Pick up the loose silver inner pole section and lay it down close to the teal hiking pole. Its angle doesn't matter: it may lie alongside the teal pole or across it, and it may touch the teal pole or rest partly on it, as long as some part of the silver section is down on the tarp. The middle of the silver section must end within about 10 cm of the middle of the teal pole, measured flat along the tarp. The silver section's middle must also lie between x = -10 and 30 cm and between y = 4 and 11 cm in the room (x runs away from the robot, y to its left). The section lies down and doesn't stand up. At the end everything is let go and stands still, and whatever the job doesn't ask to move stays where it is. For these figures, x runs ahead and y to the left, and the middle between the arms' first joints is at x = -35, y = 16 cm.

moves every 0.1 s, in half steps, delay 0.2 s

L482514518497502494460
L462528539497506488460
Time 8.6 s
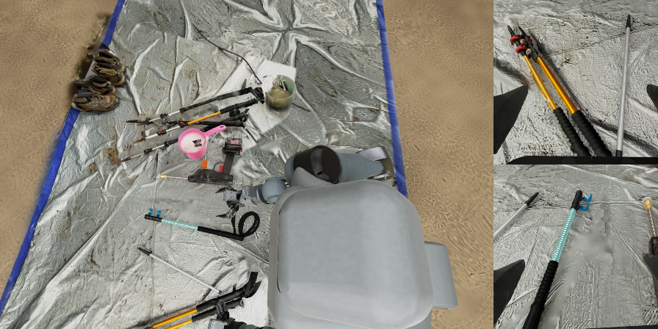C568 R463774312419558495494499600102e608698327 L455774206420558517522502598102e596700171

L464516535499504492460
L464518533497504492473e448544486
L463532541497506488485e432552486
L452532552497508488494
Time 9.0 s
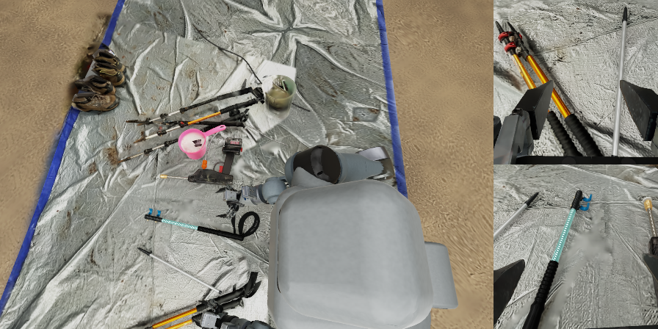C568 R463774312419558495494499600102e608698327 L450778212425564517524502597057e590707171

L468522534497506492500
L468522532497506492500
L464536537496506486500e427542497
L453538546497506488500e411548499
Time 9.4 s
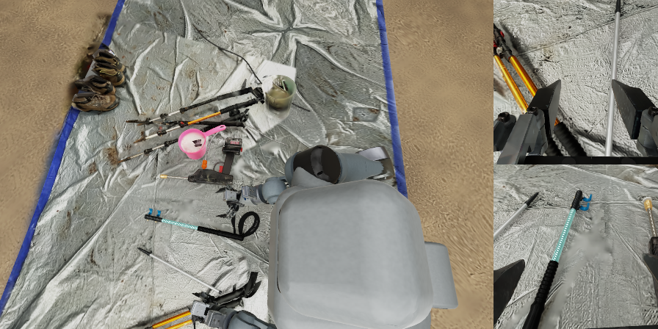C568 R463774312419558495494499600102e608698327 L442784220432571519529503596046e576717171

L467524530497506494500
L474530531497506490500
L468542536494506487500
L454542540493510489500
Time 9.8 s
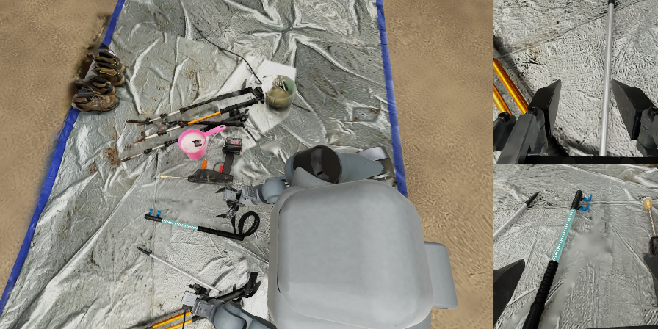C568 R463774312419558495494499600102e608698327 L436790226437575520531501595046e563723169

L471528530495508493500e394496458
L473534523495506493500e407498477
L471548530495506489500
L462554533492508487500
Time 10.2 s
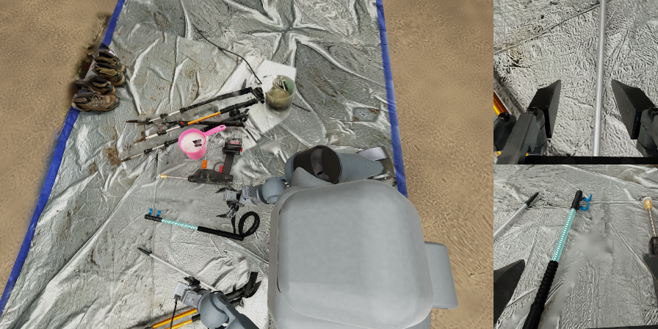C568 R463774312419558495494499600102e608698327 L429798234445581520536501593046e537724159

L474536521495504491500e413492496
L475540513495506493500e426492503
L478554517495508489500
L478558519494506487500
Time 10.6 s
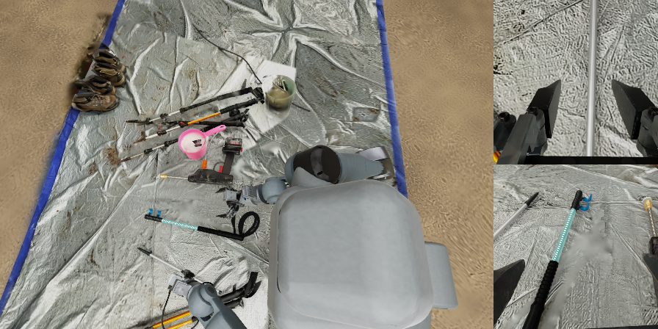C568 R463774312419558495494499600102e608698327 L424806239452585520539501592046e520723160

L482544514495504491500
L488538503495502495500
L494536503497502494500e458486501
L498532502e455482493
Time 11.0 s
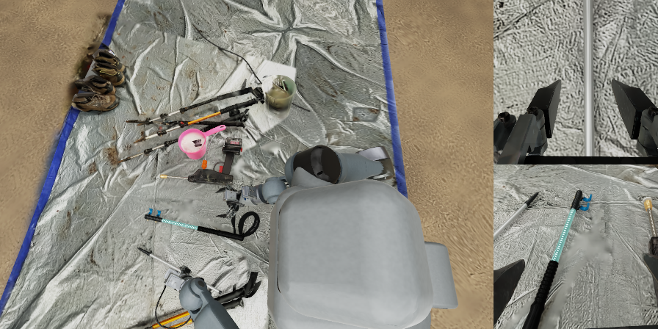C568 R463774312419558495494499600102e608698327 L420815243458589519542500591046e510723163

L493524495
L498522496498502498500
L500520500e469486498
L496516500e463482496
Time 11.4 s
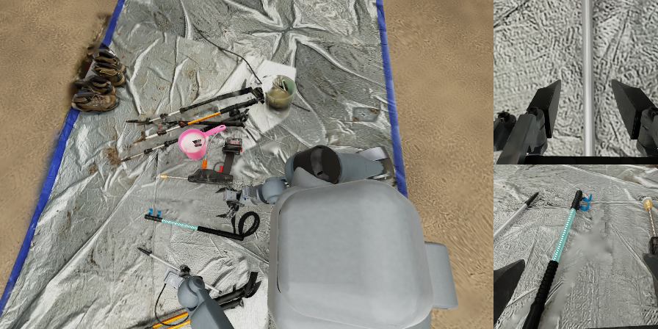C568 R463774312419558495494499600102e608698327 L420820243460590519543500590046e504721163

L495516495496502498500
L499518494
L500510500
L502506500e477486495
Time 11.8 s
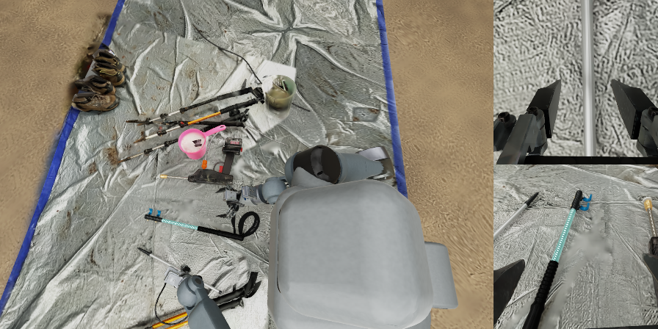C568 R463774312419558495494499600102e608698327 L419823244461590518543500590046e499719163

Le479486492
L497500494
L500502496
hold
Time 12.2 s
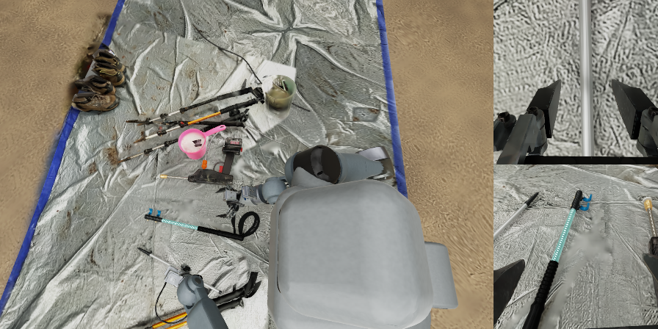C568 R463774312419558495494499600102e608698327 L419824244462590519543500590046e497718163

hold
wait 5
L498504500
L500510502
L500510504
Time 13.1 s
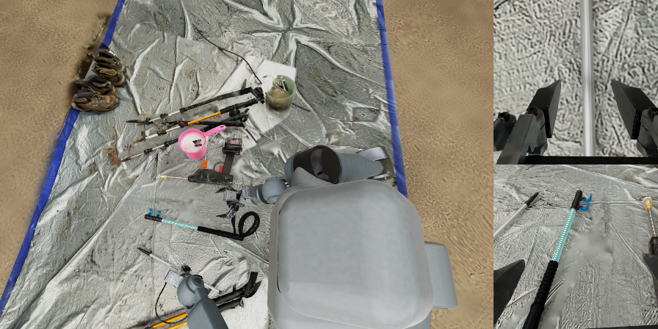C568 R463774312419558495494499600102e608698327 L419824243462591518543500590046e497718163

L503512506e476488503
L503514506e472486501
L498510500
L500512500
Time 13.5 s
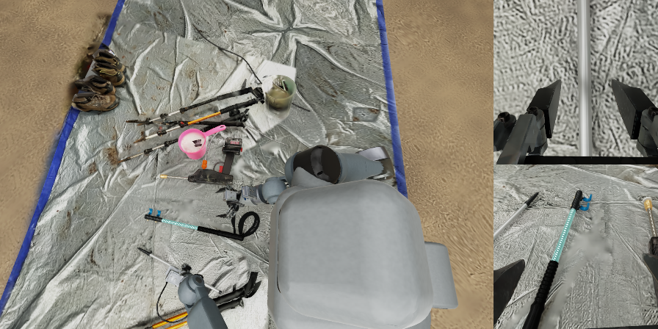C568 R463774312419558495494499600102e608698327 L420827245462590519543500590046e495717164

L500512504
L502510504
L500512502e482492504
L500514504e479490507
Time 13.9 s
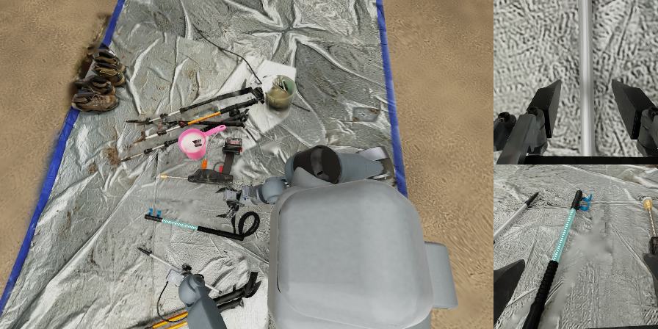C568 R463774312419558495494499600102e608698327 L419829244462591518543500590046e493716165

L498510502
L500508502
L502508504
L502506502
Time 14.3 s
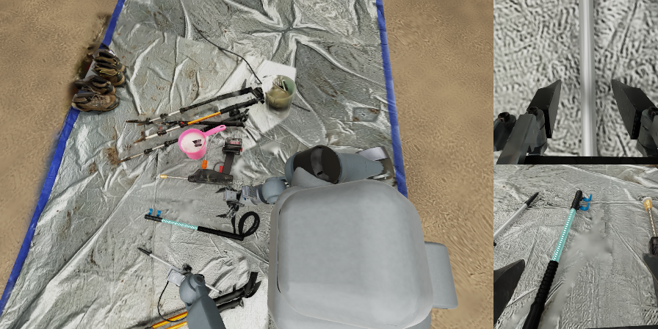C568 R463774312419558495494499600102e608698327 L419831244462591518543500590046e491715165

L500500500
hold
hold
hold
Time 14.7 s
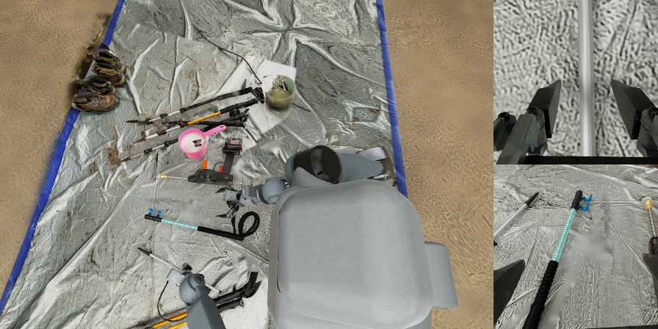C568 R463774312419558495494499600102e608698327 L419831245461590518543500590046e490715166

hold
L500498502500500500460
L500498502500500500460
L500498502500500500465
L500498502500500500485
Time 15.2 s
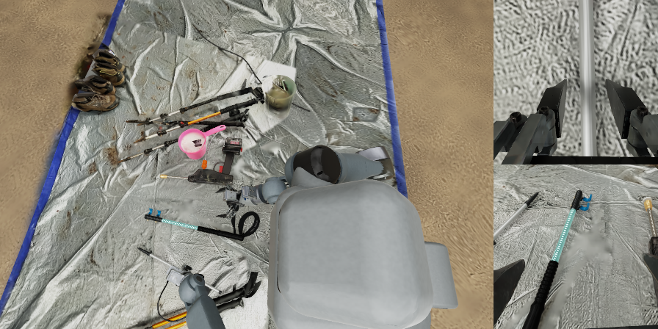C568 R463774312419558495494499600102e608698327 L419831245461590518543500590016e490715166

L500498502500500500488
L500498502502500500488e485490496
L500480502502500500488e484484488
L498462500
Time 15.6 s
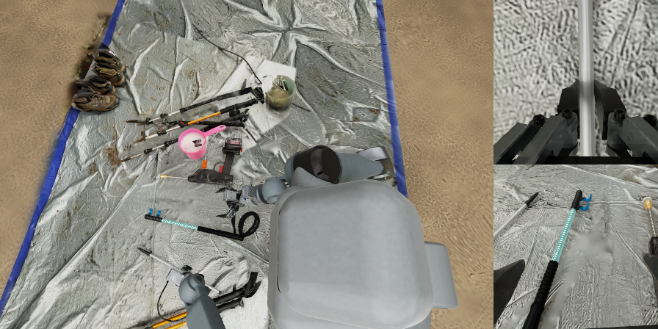C568 R463774312419558495494499600102e608698327 L419831245462591519543499590013e490715165

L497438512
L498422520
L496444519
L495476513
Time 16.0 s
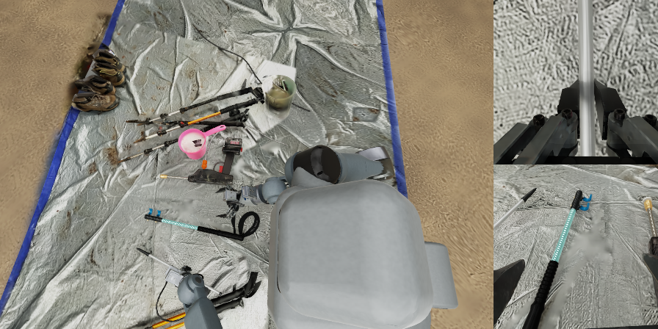C568 R463774312419558495494499600102e608698327 L420821245462591517543501590013e489712162

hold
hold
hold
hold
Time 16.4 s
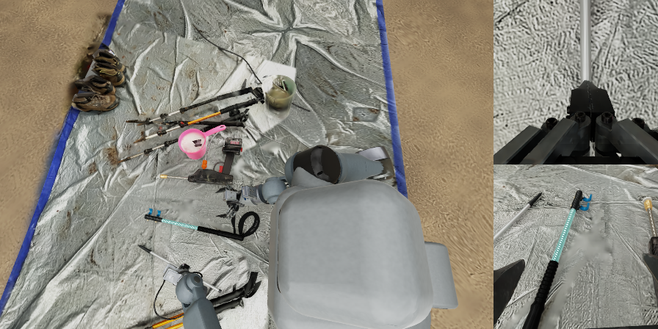C568 R463774312419558495494499600102e608698327 L419818246462590519544500590000e489711160

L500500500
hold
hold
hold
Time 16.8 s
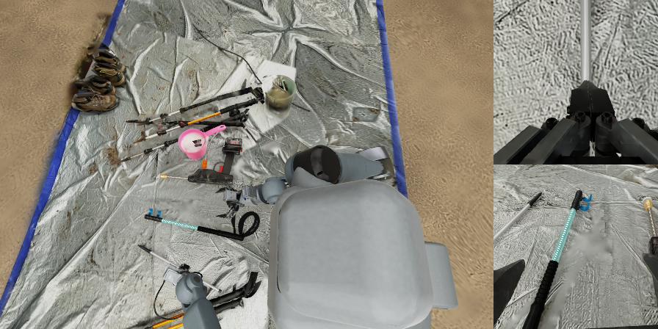C568 R463774312419558495494499600102e608698327 L419818246462590519543500590000e488711160

hold
L500502502500500500540
L503506506500500500540
L503524506500502500538
L502538504498502498519e482498516
L503534496498502498507e481494512
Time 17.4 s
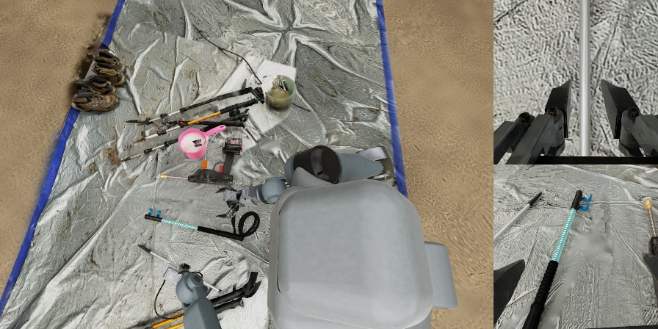C568 R463774312419558495494499600102e608698327 L419819248461590520544499590039e488711161

L498524496
L497524494
L500524498
L502522500
